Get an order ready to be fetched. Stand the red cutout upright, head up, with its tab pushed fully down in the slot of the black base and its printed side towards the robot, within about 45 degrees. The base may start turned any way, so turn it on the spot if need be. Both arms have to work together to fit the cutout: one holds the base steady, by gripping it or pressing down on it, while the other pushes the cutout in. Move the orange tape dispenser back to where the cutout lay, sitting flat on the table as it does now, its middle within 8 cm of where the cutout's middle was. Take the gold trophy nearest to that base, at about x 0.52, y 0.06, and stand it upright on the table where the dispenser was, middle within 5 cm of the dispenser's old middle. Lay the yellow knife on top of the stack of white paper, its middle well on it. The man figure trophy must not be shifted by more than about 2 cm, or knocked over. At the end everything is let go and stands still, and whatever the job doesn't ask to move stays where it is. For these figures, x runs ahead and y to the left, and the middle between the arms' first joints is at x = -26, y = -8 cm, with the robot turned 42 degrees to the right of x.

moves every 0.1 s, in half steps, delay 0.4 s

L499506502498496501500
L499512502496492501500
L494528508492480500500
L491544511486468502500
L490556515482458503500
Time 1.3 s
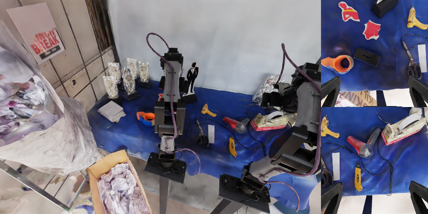C542 R637614378513588546596500473090 L522615413518587546595497468090

L488560518480452504500
L485560519482448503500
L482560518482446503500
L482560516482446501500
L482560516482446501500
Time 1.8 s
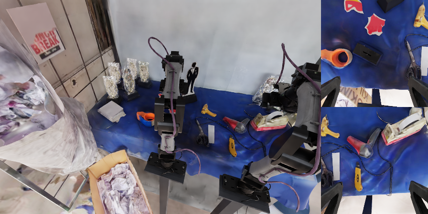C542 R637614378513588546596500473090 L522623414511591540599495484090

L483560515481444499500
L483562513481444499500
L484562511481444497500
L484564509481446497500
L484564509480446495500
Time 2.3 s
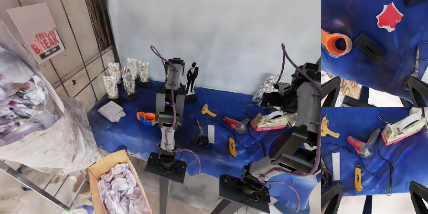C542 R637614378513588546596500473090 L520634417500596529599496515090

L481564507479444493500
L481564507481444491500
L485564504480446489500
L488566503482448488500
L490566503482452488500
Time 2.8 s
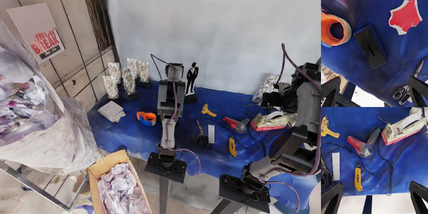C542 R637614378513588546596500473090 L519646420495599516589497545090

L495550497485464490500
L496544495490474493500
L498540492492482494500
L497540488491486496500
L495538491491488496500
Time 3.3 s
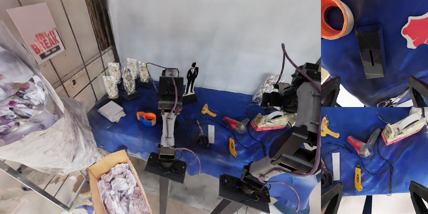C542 R637614378513588546596500473090 L518658423498600507572496569090

L495534491491490498500
L495524489491492498500
L496524487491494498500
L496524487492494500500
L496528485492496500500
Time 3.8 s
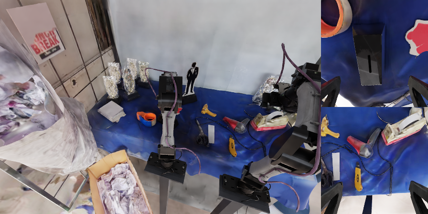C542 R637614378513588546596500473090 L518663423500600506567495574090

L496528485492496500500
L496522485492496500500
L496516485492496500500
L496512485490496501500
L496512485490496501500
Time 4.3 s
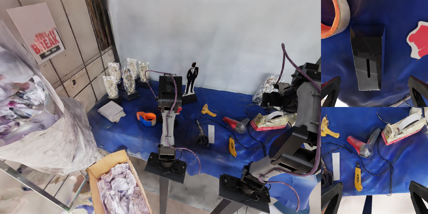C542 R637614378513588546596500473090 L518666423500600506566495575090

L495512483490498501500
L495510483490498501500
L495508483492498500500
L495508483492498500500
L495508483490498501500
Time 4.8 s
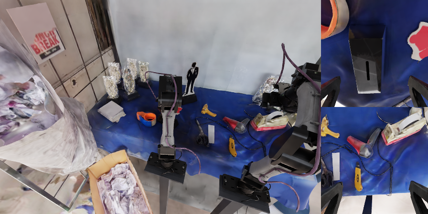C542 R637614378513588546596500473090 L518667424500600507565495575090

L495508483490498501500
L495508483490498501500
L495508483490498501500
L495508483490498501500
L495508483490498501500
L495506483492498500500
L496504487494498500500
L497502490
L498502492
L500502492
L500502492
L500502492
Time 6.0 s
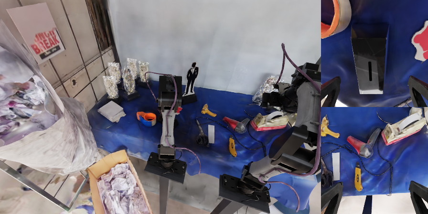C542 R637614378513588546596500473090 L518668423500600504565497576090

L500502492
L500502492
L500502492
L498500494
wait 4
L499506498
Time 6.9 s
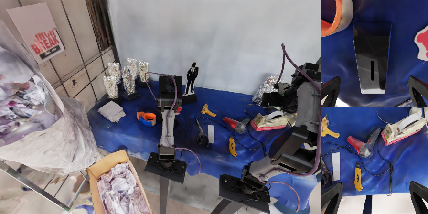C542 R637614378513588546596500473090 L517668422500600503565498576090

L499512496
L498528494
L498538499
L498546507
L500546515506500500500
L501536518508502500500
L501534518506502500500
L500530516506502500500
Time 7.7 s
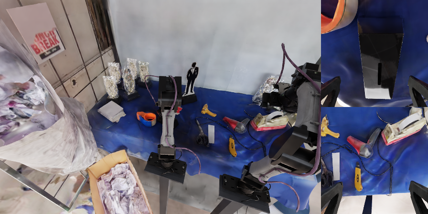C542 R637614378513588546596500473090 L517674418500600499564500577090

L500530516506502500500
L501526512
L501522512
L502520514
L501520512
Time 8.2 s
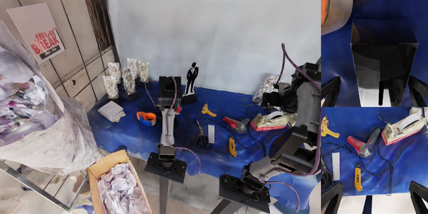C542 R637614378513588546596500473090 L517681418500600500564500577090

L501514510504502499460
L501508510504502499460
L500506506502502501460
L499506504501502502460
L499506504501502502460
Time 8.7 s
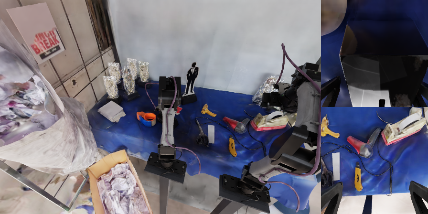C542 R637614378513588546596500473090 L517684419501600502564498577071

L497506505501502502460
L497500505
L499496504
L499496504
L497496505
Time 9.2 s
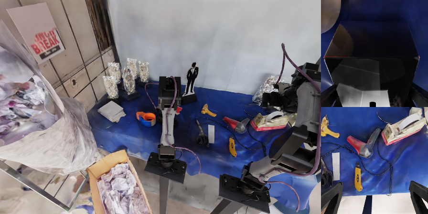C542 R637614378513588546596500473090 L517684419501600502564498577066

L497496505
L497496505
L499496504
L499496504
L499496504
L497496505
L497496505
L499496504
L499496504
L497496505
L497496505
L499496504
L499496504
L499496504
L497496505
L497496505
L499496504
L500496506
L498496507
L498496507
L500496506
L500496506
L500496506
L500480506
L500464506
L518454503502490501490
L538448502504480501490
L534458501506454500490
L526464503509434502490
L510468507509416502490
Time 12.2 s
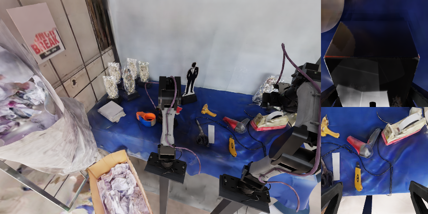C542 R637614378513588546596500473090 L517682419501600500564500577066

L503472510511408501490
L483488515511420501490
L468500519511438501490
L466502520511458501490
L477514515508474500490
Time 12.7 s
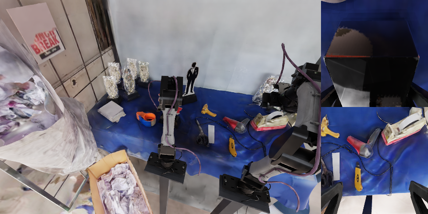C542 R637614378513588546596500473090 L522680418499600498534503594066

L491526507506488500490
L499526502504494501490
L501528502
L500526506
L500520508
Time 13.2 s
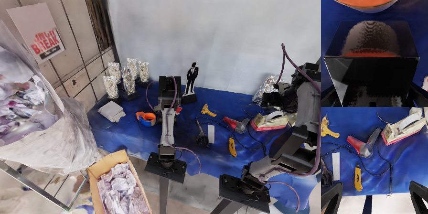C542 R637614378513588546596500473090 L518681420498600500508500600066

L500524506
L499528504
L499518504
L499508504
L499506504
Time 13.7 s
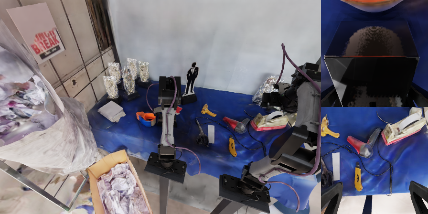C542 R637614378513588546596500473090 L518683419498600500507500600066

L500508506
L500508506
L500508506
L500508506
L500508506
L500508506
L500508506
L499508502
R503498497 L497506503502498501518
R509498493500504500500 L497508503502498501518
R517496485500510500500 L499492502502498501513
R525492478500514500500 L499474498
R530490473500516500500 L500444494
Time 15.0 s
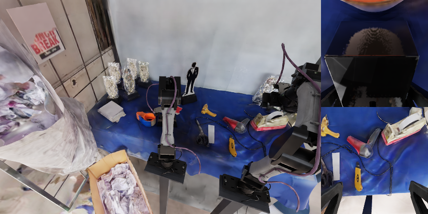C542 R637614378513588546596500473090 L518684419499600500507500600067

R531486469500518500500 L501414496
R529486471500516500500 L501400498
R534484465500520500500 L511392488502506501479
R541484459500522500500 L522398473499512504479
R532488466500518500500 L522422469497514503489
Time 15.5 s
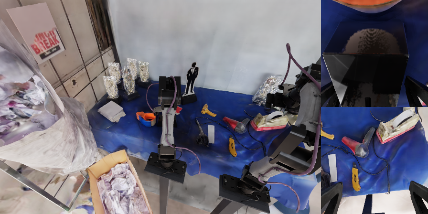C542 R642613374517588545594500465090 L518680421498600501506499600081

R534488465500518500500 L542442459498524507500
R536488465498520501500 L555460453498532509500
R531488470498518501500 L549470459498530509500
R532490472499516502500 L554476456498534509500
R531494470499518502500 L555482451499538511500
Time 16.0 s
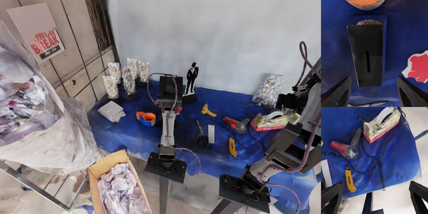C542 R650611367523588542588500452090 L522665421497600504511496599060

R530496473499516502500 L543484455501534510500
R525496476499514502500 L553482454503538510500
R522494481499512502500 L554482456503538512500
R518496484499510502500 L543484461503534510500
R515498487499508502500 L552488456503536510500
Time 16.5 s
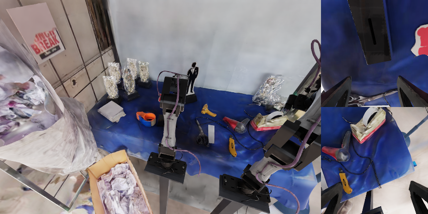C542 R657609361530587539580499441090 L535663414493600505534497594060

R509498489499506502500 L554488456505538511500
R508498492 L543488461507534509500
R505500495 L549488459507536509500
L552488463508538508500
L544488471508532508500
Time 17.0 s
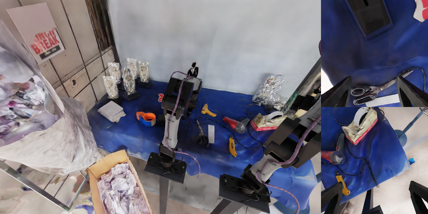C542 R661608358531588537577499436090 L547662407490599510554498584060

L553490468510538507500
L558490469510540507500
L550492478510534507500
L559496475510536506500
L564498478512538505500
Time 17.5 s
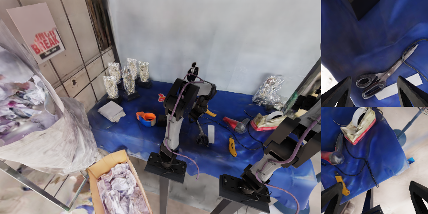C542 R661607357532588536576499435090 L558662399488598515572498569060

L557496482510534506500
L565496480512538505500
L571496478514540504500
L560498483511534503500
L567498479511538503500
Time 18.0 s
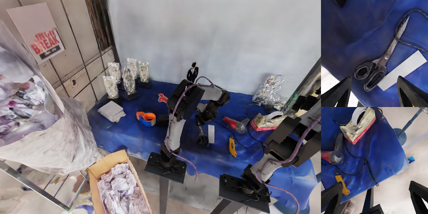C542 R661608357531588536576500435090 L569663392489597523587498550060

L571500478513540503500
L562498485513536503500
L568500477513540501500
L573502477513542501500
L564500484513536501500
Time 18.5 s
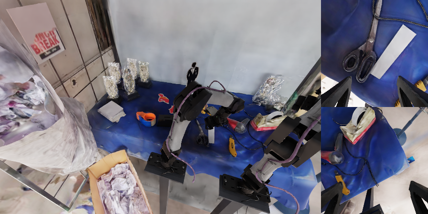C542 R661608357531588536576500435090 L581664387492595530596498530060

L573502477514540498500
L575504477514542498500
L567500481514536498500
L573506479514538498500
L570506482514536498500
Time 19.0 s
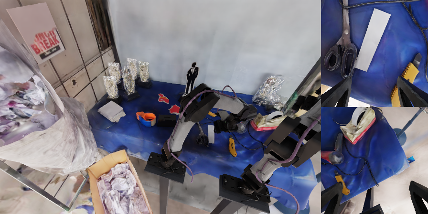C542 R661608357531588536576500435090 L592667382499593536600498506060

L566506483512534497500
L554514487510528497500
L542516494510522497500
L534518497510518497500
L529518498508516498500
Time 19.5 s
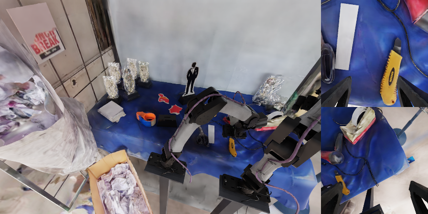C542 R661608357531588536576500435090 L604671376508591540599499484060

L522516498506514498500
L512518499504510501500
L506522498505508503500
L501524498505506503500
L501524498505506503500
